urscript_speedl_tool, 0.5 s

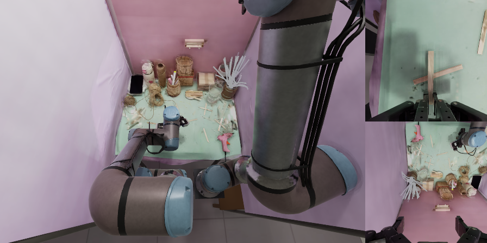R 220 275 483, -2 88 48, -100 -1 -2, 88. L -36 965 360, 0 100 0, -1 0 100, 9. Camera 999, 2 90 44, 100 -2 0

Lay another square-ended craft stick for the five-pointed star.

speedl(in_tool([0.000, 0.000, 0.000, 0.00, 0.00, 0.00]), a=5) # right
rq_move(0) # right
speedl(in_tool([0.002, -0.001, 0.016, -0.01, 0.00, 0.00]), a=5) # left
rq_move(204) # left
